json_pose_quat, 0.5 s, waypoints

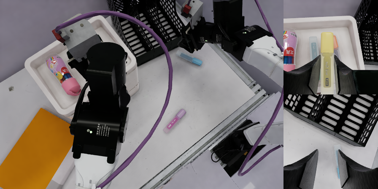R 422 -342 160, 76 24 -61, 29 -96 -1, 36. L 468 -32 331, 94 -13 -33, -10 -99 9, 24. Camera 211 0 753, 22 -16 -96, -60 -80 -1
{"right": {"position": [0.422, -0.342, 0.160], "rotation": [0.069, -0.888, -0.131, -0.436], "gripper": 0.036}, "left": {"position": [0.468, -0.032, 0.331], "rotation": [0.065, 0.814, -0.018, 0.577], "gripper": 0.024}}

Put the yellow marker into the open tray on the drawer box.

{"right": {"position": [0.402, -0.376, 0.105], "rotation": [0.087, -0.870, -0.184, -0.449]}, "left": {"position": [0.495, -0.031, 0.304], "rotation": [0.041, 0.821, 0.019, 0.569], "gripper": 0.001}}
